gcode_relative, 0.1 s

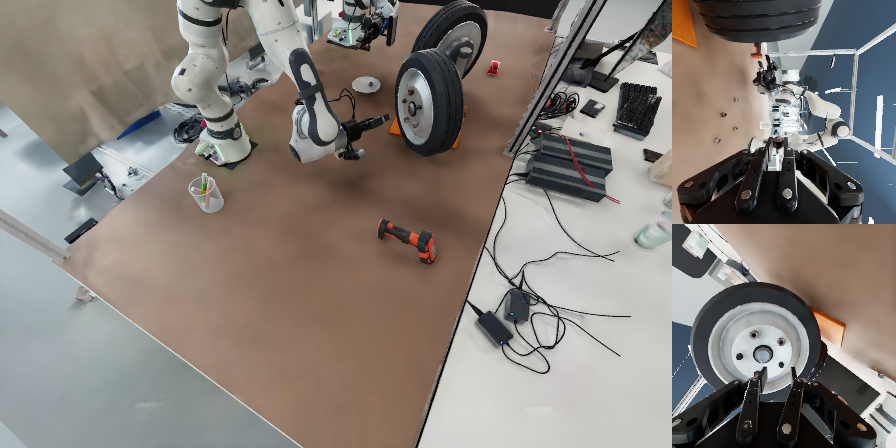R 528 -259 175, 48 88 -3, -69 36 -63, 42. L 283 26 259, 4 -100 -1, 0 -1 100, 21. Camera 853 -1130 863, -29 48 -83, 87 50 -2

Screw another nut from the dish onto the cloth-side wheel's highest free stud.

T1 G91 G1 X-9.4 Y5.6 Z3.1 A-0.5 B-1.5 C1.0 S42.0
T2 G91 G1 X0.4 Y-0.1 Z0.5 A0.0 B-0.1 C0.1 S0.4
